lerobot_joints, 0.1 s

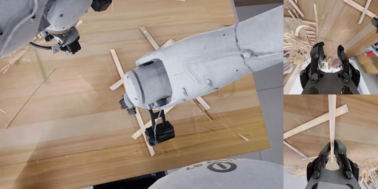R joints 15 -98 -51 -93 -91 -40 -6, 278 11 26, -4 0 -100, -19 98 1, 9. L joints -11 -54 21 -91 -1 -4 -69, 426 172 157, 0 0 -100, -85 -53 0, 40. Camera 181 160 857, 14 -20 -97, -17 -97 18
{"right_j1.pos": 15.5, "right_j2.pos": -97.7, "right_j3.pos": -51.2, "right_j4.pos": -93.0, "right_j5.pos": -90.6, "right_j6.pos": -39.6, "right_j7.pos": -6.3, "right_grip.pos": 8, "left_j1.pos": -11.4, "left_j2.pos": -54.1, "left_j3.pos": 21.2, "left_j4.pos": -91.4, "left_j5.pos": -1.1, "left_j6.pos": -4.4, "left_j7.pos": -68.6, "left_grip.pos": 33}

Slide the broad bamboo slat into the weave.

{"right_j1.pos": 18.2, "right_j2.pos": -98.9, "right_j3.pos": -54.6, "right_j4.pos": -94.4, "right_j5.pos": -99.0, "right_j6.pos": -34.9, "right_j7.pos": -12.2, "right_grip.pos": 0, "left_j1.pos": -11.4, "left_j2.pos": -54.1, "left_j3.pos": 21.2, "left_j4.pos": -91.4, "left_j5.pos": -1.1, "left_j6.pos": -4.4, "left_j7.pos": -68.6, "left_grip.pos": 34}
